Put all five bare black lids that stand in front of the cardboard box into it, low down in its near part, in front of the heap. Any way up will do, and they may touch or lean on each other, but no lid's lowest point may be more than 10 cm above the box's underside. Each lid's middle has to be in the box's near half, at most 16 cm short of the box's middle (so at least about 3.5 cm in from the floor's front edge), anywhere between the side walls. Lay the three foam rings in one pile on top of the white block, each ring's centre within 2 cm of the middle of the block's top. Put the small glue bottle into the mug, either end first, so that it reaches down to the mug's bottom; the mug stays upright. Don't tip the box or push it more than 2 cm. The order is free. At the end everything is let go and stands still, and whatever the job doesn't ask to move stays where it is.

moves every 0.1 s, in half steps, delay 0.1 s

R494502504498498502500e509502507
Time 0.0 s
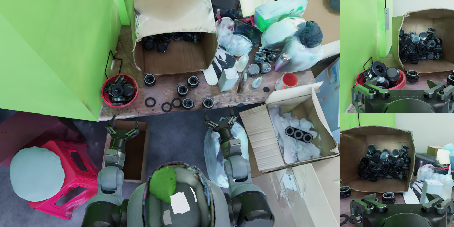C571 R554774356482522596598501519103e580759195 L452778347511524596599500489104e443759183

R483506515496496506500e532508526
R468512530493492509500e562514552
R455526539485488509500e587514578
R453540539478486505500e605506599
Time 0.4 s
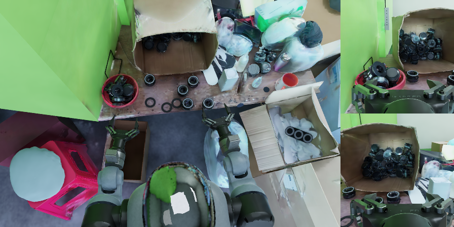C571 R549776360477525594597507522103e587760201 L452778347511524596599500489104e443759183

R462554535474486498500e614492609
R482570525469486490500e612476615
R505576518469488482500e606462611
R531574512468492476500e593450600
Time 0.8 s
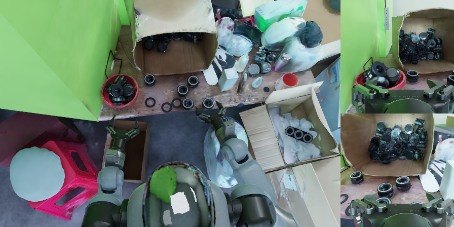C571 R543788365469545584595511529103e609758222 L452778347511524596599500489104e443759183

R546564505472496476500e576448583
R550546503481500479500e556454560
R536528502487500487500e532470534
R516512501494500494500e513488513
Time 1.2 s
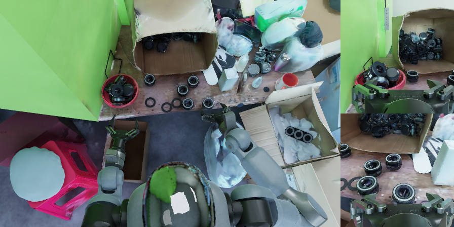C571 R551800366475563574595503530103e623749237 L452778347511524596599500489104e443759183

R506502502
hold
hold
hold
R499520510500500500471
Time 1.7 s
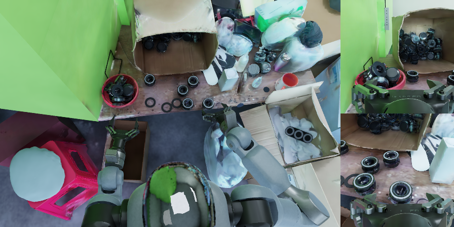C571 R552801366476564573595502530103e624748239 L452778347511524596599500489104e443759183

R495536520500498500471
R492546527500500500478e503500538
R494544528502500500494e503498542
R496538524
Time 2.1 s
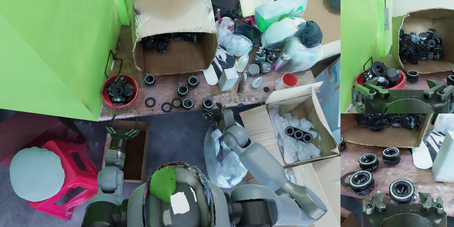C571 R551808370476564573595502530075e624749243 L452778347511524596599500489104e443759183

R497534520
R495518512500500500460
R498506504500500500460e511486521
R498498502500500500460e517480521
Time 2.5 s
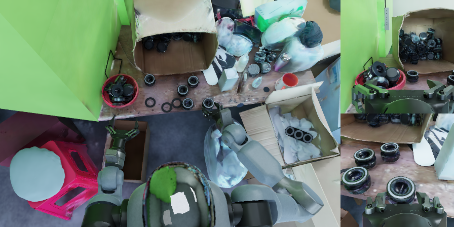C571 R550813373476564573595502530062e623750247 L452778347511524596599500489104e443759183

R502498502500500498460
R495474516500500500460
R490452533500500500460
R487434545e507484548
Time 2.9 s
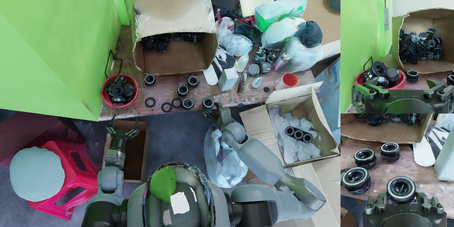C571 R550811374476565572595501531060e624748250 L452778347511524596599500489104e443759183

R487434543e512476553
R494460526
R497486510
hold
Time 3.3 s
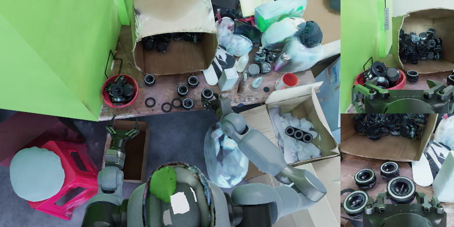C571 R548801381476564573595501530060e625746258 L452778347511524596599500489104e443759183

hold
hold
hold
hold
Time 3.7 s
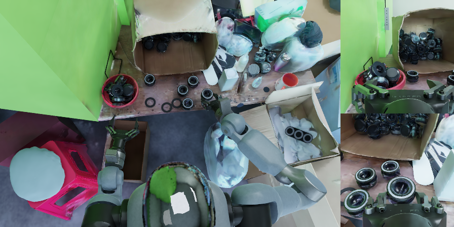C571 R548802381476564573595501531060e625746259 L452778347511524596599500489104e443759183

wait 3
R492486527500502500490
R485472551
R483470551502502502490e492494553
R486488553502504502490e492488559
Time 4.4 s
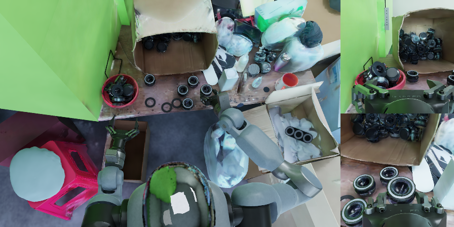C571 R546798387477564573596501529060e622748263 L452778347511524596599500489104e443759183

R482500561
R477500572500504500490
R485500547
R487504547e488482553
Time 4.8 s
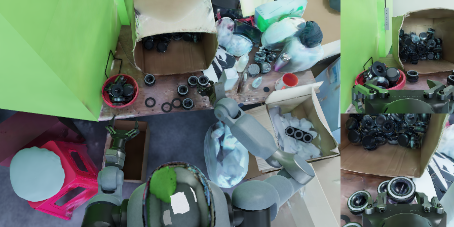C571 R542797399478564574596502527060e618748274 L452778347511524596599500489104e443759183

R484508559500504498490e483478567
R483504573
R483504549
R485508545500502500490
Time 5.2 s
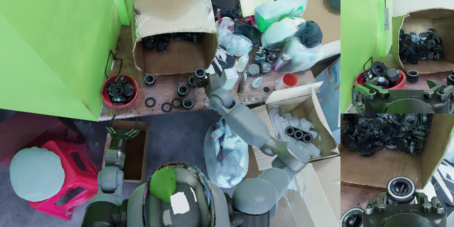C571 R539798410480564574597501525060e613746285 L452778347511524596599500489104e443759183

R482508559500504500490e472482556
R475506570e463476569
R489502551500504498490
R489506547
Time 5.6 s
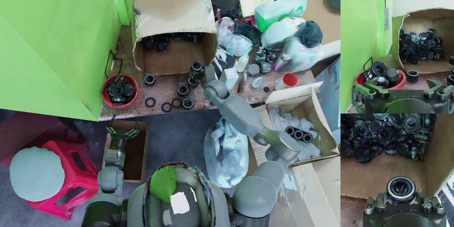C571 R535799421481564575597501523060e607744295 L452778347511524596599500489104e443759183

R480510557498502500490e459484549
R477508570500504500490e452478557
R487502549
R491512547
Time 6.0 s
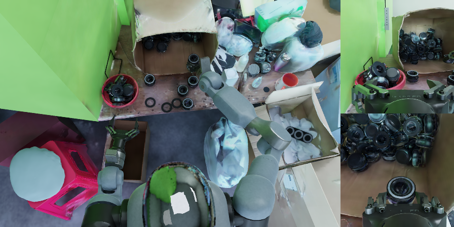C571 R532800432483564575598501521060e599741304 L452778347511524596599500489104e443759183

R490520559
R489522571500502500490
R495514546
R503526542e460480531
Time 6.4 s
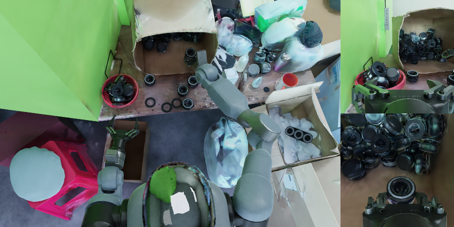C571 R529803443483564575598502521060e589739311 L452778347511524596599500489104e443759183

R499536550e444478538
R499534548
R506518526500502498515
R509508507500502498515
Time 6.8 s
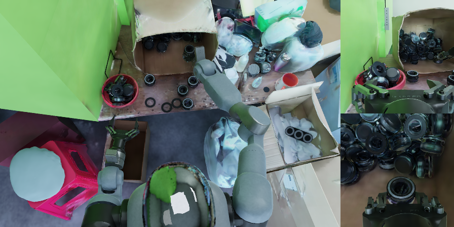C571 R529809452484564575598502520060e583736316 L452778347511524596599500489104e443759183

R508466469500500500513
R510428437
R497440454
R477474482
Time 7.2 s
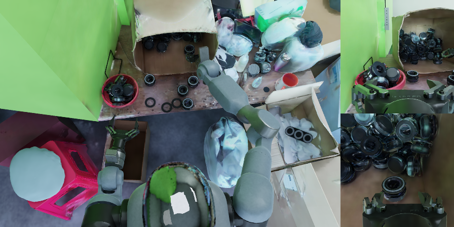C571 R533800445485564576598501519073e589736313 L452778347511524596599500489104e443759183

R482500493
R496504496
R498504496
R498502496
